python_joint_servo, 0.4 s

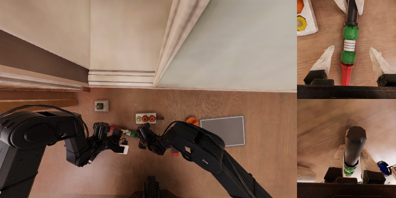R joints 46 149 -85 -27 -13 136, 87 63 18, -21 39 -90, -90 27 33, 25. L joints -18 126 -29 -66 -16 91, 112 153 73, -15 -50 -85, -97 25 2, 63. Camera 357 7 605, -3 0 -100, -1 -100 0
right.servo_j([0.808, 2.604, -1.477, -0.478, -0.228, 2.373])
right.gripper.move(0.025)
left.servo_j([-0.306, 2.207, -0.509, -1.160, -0.274, 1.595])
left.gripper.move(0.063)

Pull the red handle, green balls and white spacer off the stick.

right.gripper.move(0.000)
left.servo_j([-0.321, 2.245, -0.567, -1.141, -0.272, 1.619])
left.gripper.move(0.062)
